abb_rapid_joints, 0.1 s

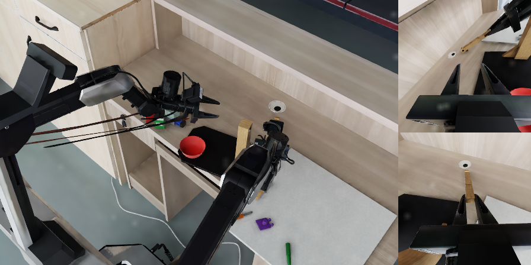R joints 9 163 -102 -45 14 -8, 636 -187 84, 83 39 -39, 43 -90 -1, 18. L joints -22 166 -112 -44 -26 30, 591 12 126, 63 -74 -24, -77 -55 -33, 42. Camera -151 -547 1073, 50 43 -75, 65 -76 0
T_ROB_R: MoveAbsJ [9.3,162.9,-101.9,-44.8,14.3,-7.7], vmax, fine, tool0;
T_ROB_R: g_MoveTo 17.6;
T_ROB_L: MoveAbsJ [-22.3,166.0,-112.4,-44.0,-25.5,30.0], vmax, fine, tool0;
T_ROB_L: g_MoveTo 41.9;

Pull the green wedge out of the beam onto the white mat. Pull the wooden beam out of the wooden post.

T_ROB_R: MoveAbsJ [8.8,161.5,-100.4,-44.2,14.4,-8.1], vmax, fine, tool0;
T_ROB_R: g_MoveTo 0.0;
T_ROB_L: g_MoveTo 41.8;
